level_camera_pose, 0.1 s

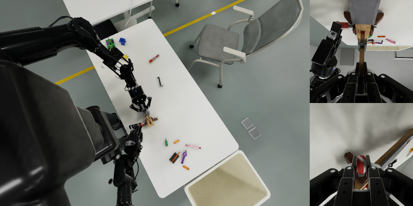R -95 797 44, 19 73 66, -37 -57 74, 17. L -51 694 103, 37 44 -82, 91 2 42, 11. Camera 846, 0 97 23, 100 0 0
R476699261519573566463443574017 L487673276537544418591502542011

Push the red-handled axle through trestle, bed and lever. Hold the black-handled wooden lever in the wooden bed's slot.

R478699261519573565463444574003 L487674276537544418591502542000
